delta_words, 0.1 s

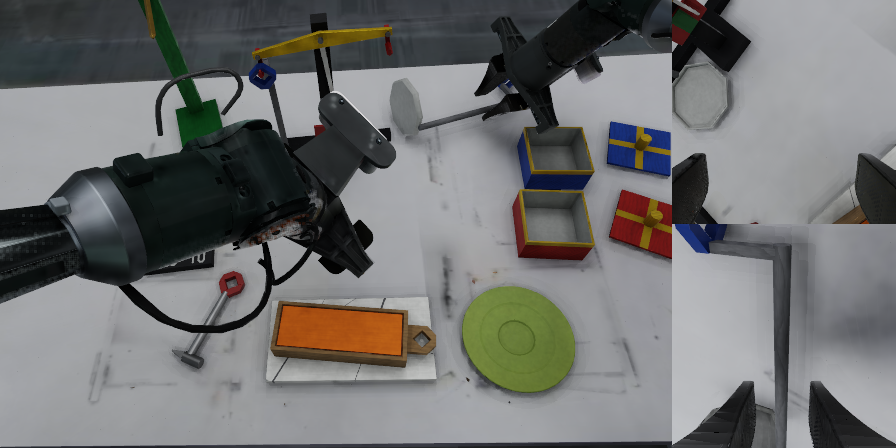R 188 508 510, -43 88 22, 31 37 -88, 29. L -47 426 278, 9 88 47, 68 29 -68, 81. Camera 569, -6 85 52, 100 7 0

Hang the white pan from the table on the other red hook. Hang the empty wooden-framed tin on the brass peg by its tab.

R close 1 L right 16 down 17 near 25 tipnear 6 cw 10 tipleft 5 open 1
